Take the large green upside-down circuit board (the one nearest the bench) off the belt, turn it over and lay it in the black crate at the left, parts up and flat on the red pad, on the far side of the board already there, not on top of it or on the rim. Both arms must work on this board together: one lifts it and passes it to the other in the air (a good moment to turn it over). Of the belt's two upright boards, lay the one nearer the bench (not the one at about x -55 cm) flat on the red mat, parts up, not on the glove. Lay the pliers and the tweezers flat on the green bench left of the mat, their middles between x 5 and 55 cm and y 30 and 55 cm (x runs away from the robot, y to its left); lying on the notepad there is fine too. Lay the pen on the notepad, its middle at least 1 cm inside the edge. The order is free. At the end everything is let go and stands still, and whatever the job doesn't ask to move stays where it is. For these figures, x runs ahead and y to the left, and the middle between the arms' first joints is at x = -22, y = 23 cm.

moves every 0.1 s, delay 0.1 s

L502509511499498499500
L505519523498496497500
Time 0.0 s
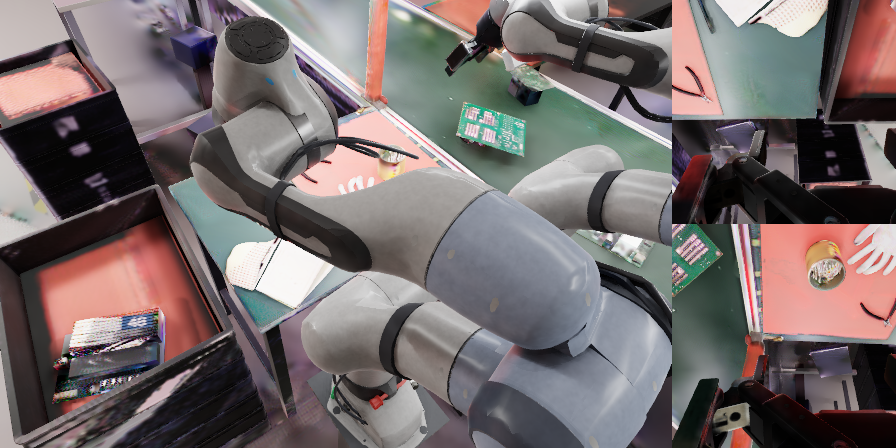C550 R569636479474588541418503443088e642595348 L451636399473588540417500444088e548594285

L507527534497494496500
L506525534497495496500
L506527538498495495500
L506527539498494494500
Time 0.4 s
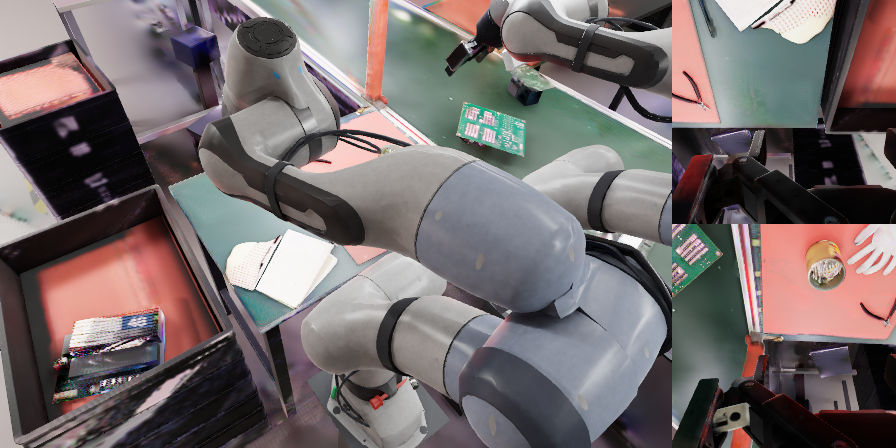C550 R569636479474588541418503443088e642595348 L453644406473590535419499441088e545589290

L507527542498493494500
L507521537499494495500
L507520539499494495500
L507521541499493494500
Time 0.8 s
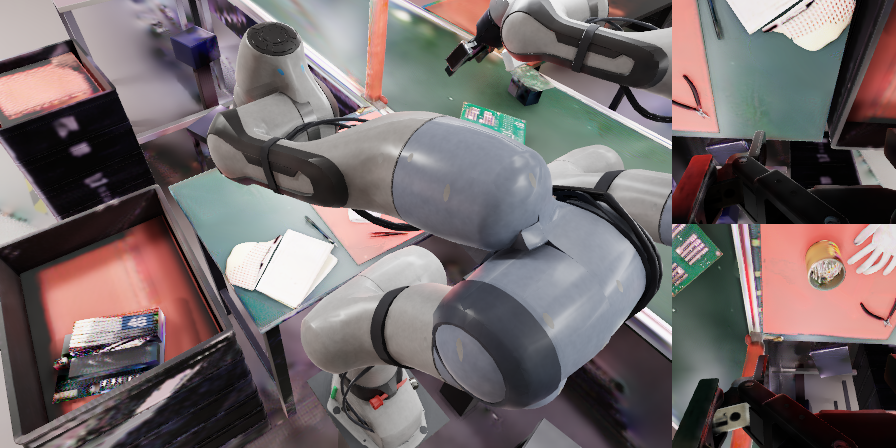C550 R569636479474588541418503443088e642595348 L455652415475592530422500437088e540581299

L507523544498493494500
L506519538499494495500
L506521540498494495500
L506523541499493494500
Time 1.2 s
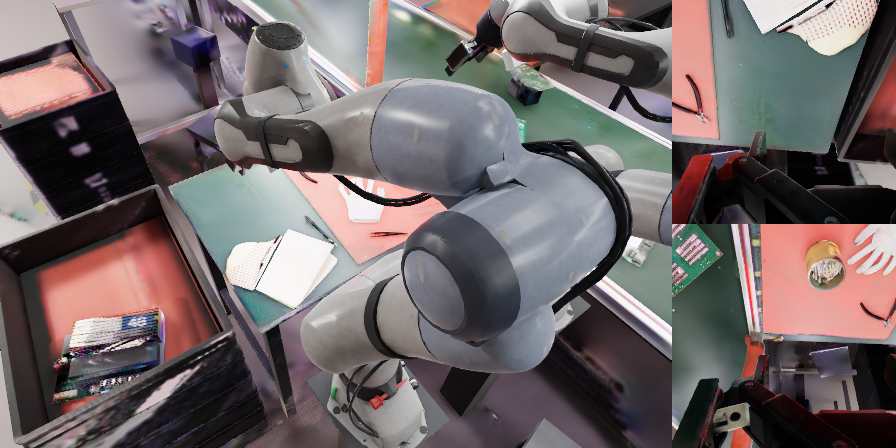C550 R569636479474588541418503443088e642595348 L457659425477594526425500433088e534575309

L506525543498492494500
L504521537499493495500
L503522538498493495500
L502523540498493495500
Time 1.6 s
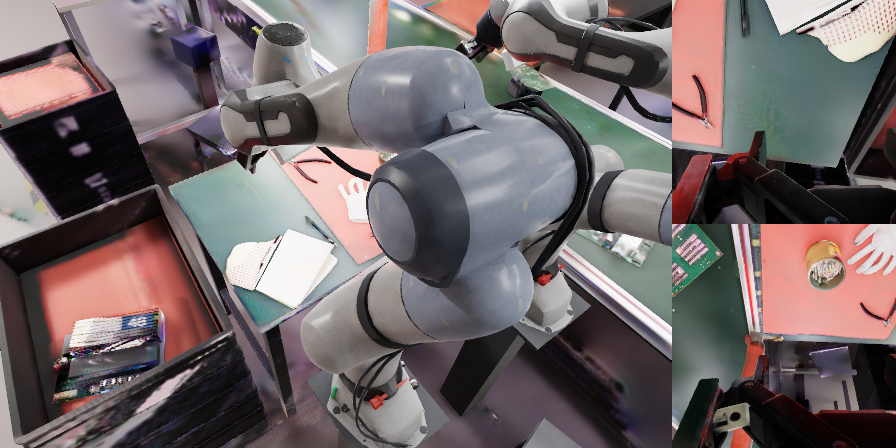C550 R569636479474588541418503443088e642595348 L460667434480596521429501430088e528571321

L502525542498492495500
L501521537499493496500
L500523538498493496500
L500524539497493496500
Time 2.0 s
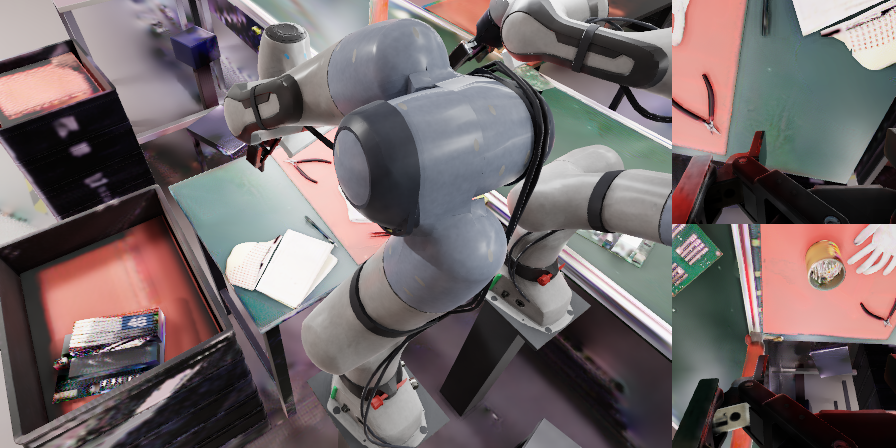C550 R569636479474588541418503443088e642595348 L463675444485597518433503426088e520569333

L500526541497493497500
L499521536497494498500
R502511506500502496500 L499523537497494498500
R504521511501504492500 L499524539497494497500
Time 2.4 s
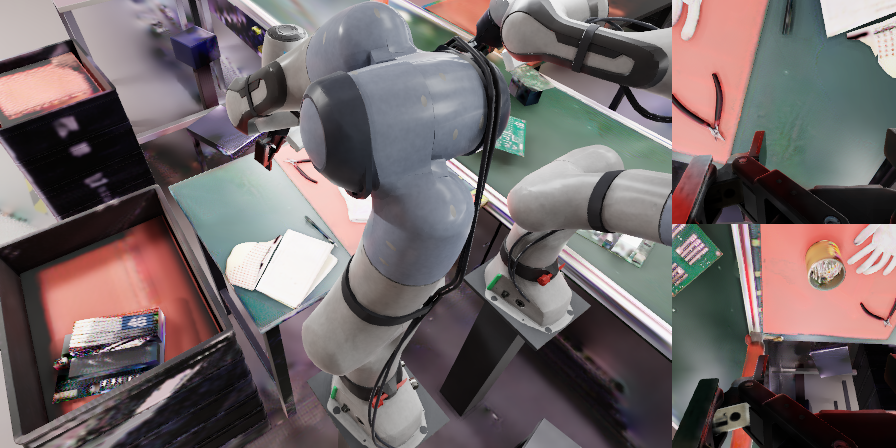C550 R569636479475588540418503443088e641594348 L465682453488598514437503422088e512569344

R506531517501506488500 L500526541497493497500
R505528518502507489500 L499522535497494497500
R505530521502508488500 L500524536497494497500
R505530522502508487500 L501525537496493497500
